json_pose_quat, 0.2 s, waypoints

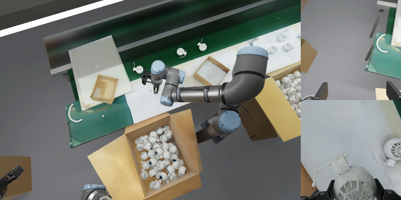R 460 -289 168, 0 0 -100, 76 -65 0, 61. L 372 537 544, 49 0 -87, 2 -100 1, 87. Camera 81 22 1379, 26 -18 -95, -57 -82 0
{"right": {"position": [0.460, -0.289, 0.168], "rotation": [0.001, 0.907, 0.421, -0.001], "gripper": 0.061}, "left": {"position": [0.372, 0.537, 0.544], "rotation": [0.002, 0.968, 0.013, 0.252], "gripper": 0.087}}

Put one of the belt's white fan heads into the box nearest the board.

{"right": {"position": [0.367, -0.223, 0.167], "rotation": [0.001, 0.858, 0.513, -0.001], "gripper": 0.021}}
